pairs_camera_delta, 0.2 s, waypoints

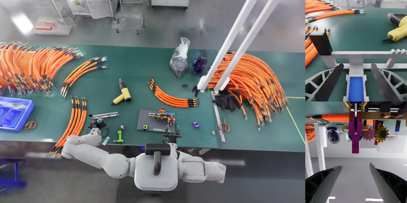R 162 185 1310, 8 -88 47, -100 -8 2, 58. L -485 157 1440, -15 -51 85, 99 -14 9, 58. Camera 1395, 1 -48 -88

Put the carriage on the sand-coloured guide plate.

R: position x=+0 y=+0 z=+0 rotation rx=+0.1 ry=+0.0 rz=+0.0 grip=-1 | L: position x=-1 y=-5 z=+8 rotation rx=+0.0 ry=+0.0 rz=+0.1 grip=-5
